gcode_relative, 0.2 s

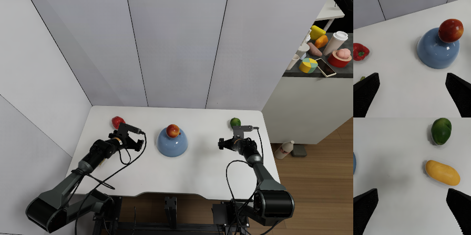R 307 -297 181, 52 5 -85, 4 -100 -3, 99. L 276 198 254, 62 -25 -75, -37 -93 1, 98. Camera -170 -36 1091, 57 3 -82, 4 -100 0

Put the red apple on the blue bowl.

T1 G91 G1 X0.0 Y0.0 Z0.0 A0.0 B0.0 C0.0 S99.4
T2 G91 G1 X0.0 Y0.0 Z0.0 A0.1 B0.0 C0.2 S99.8
